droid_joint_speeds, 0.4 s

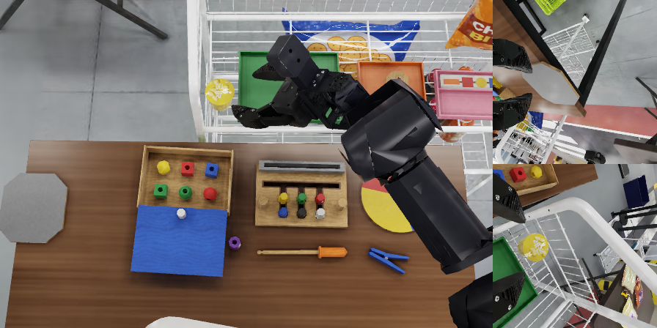R joints -42 -24 41 -88 -19 51 34, 587 -13 128, 40 64 -66, 85 -52 0, 71. L joints 38 56 25 -77 157 56 21, 330 447 85, 61 -52 -59, 67 -6 74, 31. Camera 148 -12 1070, 31 0 -95, -2 -100 0

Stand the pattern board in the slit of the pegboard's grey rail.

[0.00, 0.00, 0.00, 0.00, 0.00, 0.00, 0.00, 0.23, -0.37, -0.43, 0.10, 0.39, -1.53, 0.34, -1.48, 0.68]
